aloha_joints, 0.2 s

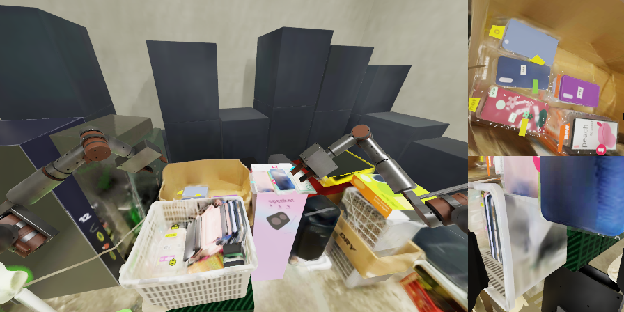R joints -29 51 69 -60 87 102 17, 722 -288 999, 1 69 -72, 10 -72 -69, 58. L joints -138 -52 125 -108 -42 85 -79, 769 351 1022, 60 -27 -75, 25 -83 50, 72. Torso joints 426. Base. Camera 147 -1 1416, 87 0 -49, 0 -100 0
[-2.416, -0.912, 2.181, -1.891, -0.730, 1.482, -1.386, 0.99, -0.505, 0.893, 1.203, -1.050, 1.525, 1.776, 0.304, 0.81, 0.426, 0.000, 0.000, 0.000]

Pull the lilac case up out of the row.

[-2.416, -0.912, 2.181, -1.891, -0.730, 1.482, -1.386, 0.99, -0.495, 0.885, 1.207, -1.063, 1.533, 1.790, 0.321, 0.74, 0.426, 0.000, 0.000, 0.000]
